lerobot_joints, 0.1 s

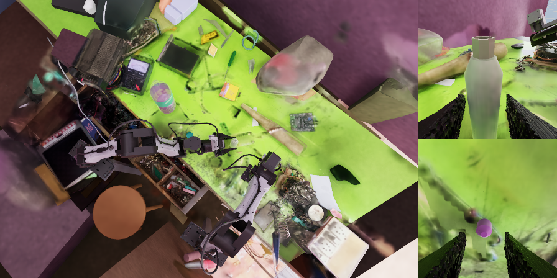R joints -1 109 73 -54 0 0, 337 -315 329, -1 1 -100, -2 -100 0, 45. L joints -49 147 78 66 0 1, 415 -163 347, 66 -75 -5, -75 -66 0, 47. Camera 198 -189 1506, 15 11 -98, 58 -82 0
{"right_j1.pos": -1.4, "right_j2.pos": 108.7, "right_j3.pos": 72.7, "right_j4.pos": -54.0, "right_j5.pos": -0.3, "right_j6.pos": -0.3, "right_grip.pos": 48, "left_j1.pos": -48.8, "left_j2.pos": 147.0, "left_j3.pos": 78.3, "left_j4.pos": 66.4, "left_j5.pos": 0.0, "left_j6.pos": 0.9, "left_grip.pos": 50}

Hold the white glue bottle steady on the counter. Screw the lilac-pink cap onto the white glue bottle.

{"right_j1.pos": -1.3, "right_j2.pos": 109.9, "right_j3.pos": 69.9, "right_j4.pos": -50.0, "right_j5.pos": -0.6, "right_j6.pos": -0.7, "right_grip.pos": 47, "left_j1.pos": -48.8, "left_j2.pos": 147.5, "left_j3.pos": 78.6, "left_j4.pos": 63.5, "left_j5.pos": -0.6, "left_j6.pos": 0.3, "left_grip.pos": 49}
